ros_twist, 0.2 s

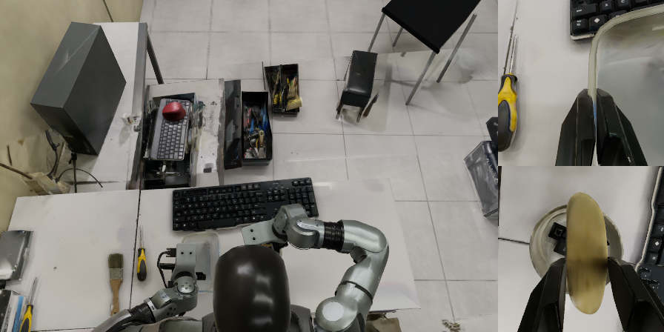R 220 -37 137, -10 30 -95, 98 18 -4, 31. L 222 192 58, 72 17 -68, -1 -97 -25, 2. Camera -33 19 1085, 45 -2 -89, -5 -100 0

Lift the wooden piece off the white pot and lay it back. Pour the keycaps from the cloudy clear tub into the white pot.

right_twist: {linear: {x: 0.001, y: -0.002, z: 0.000}, angular: {x: 0.01, y: 0.01, z: -0.02}}
right_gripper: {position: 0.000}
left_twist: {linear: {x: 0.000, y: 0.000, z: 0.000}, angular: {x: 0.01, y: 0.00, z: -0.01}}
left_gripper: {position: 0.000}
